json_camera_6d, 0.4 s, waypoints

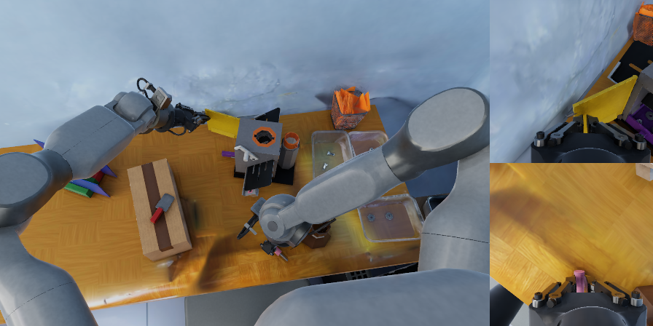R 83 244 961, 0 44 90, 66 -67 33, 15. L -115 -139 1022, 54 -10 84, 65 68 -33, 8. Camera 990, 0 -44 -90
{"right": {"position": [0.083, 0.244, 0.961], "rotation": [-0.749, -0.592, 0.297, 0.662, -0.672, 0.331], "gripper": 0.015}, "left": {"position": [-0.115, -0.139, 1.022], "rotation": [0.533, -0.726, -0.434, 0.653, 0.679, -0.335], "gripper": 0.008}}

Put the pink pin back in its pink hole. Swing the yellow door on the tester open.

{"right": {"position": [0.033, 0.154, 0.919], "rotation": [-0.802, -0.591, -0.084, 0.546, -0.783, 0.297], "gripper": 0.000}, "left": {"position": [-0.116, -0.138, 1.023], "rotation": [0.533, -0.727, -0.432, 0.654, 0.678, -0.336], "gripper": 0.007}}
